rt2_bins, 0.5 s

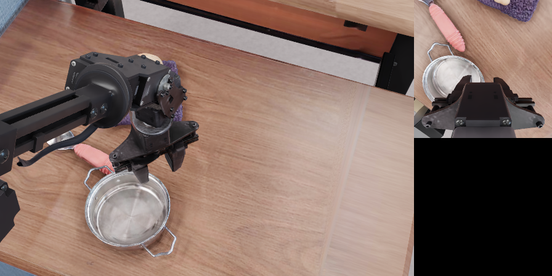R 298 -23 69, 1 3 -100, 73 -68 -1, 30. Camera 29 -187 620, 50 19 -85, 36 -93 0

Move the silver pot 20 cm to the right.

0 124 125 120 125 129 129 125
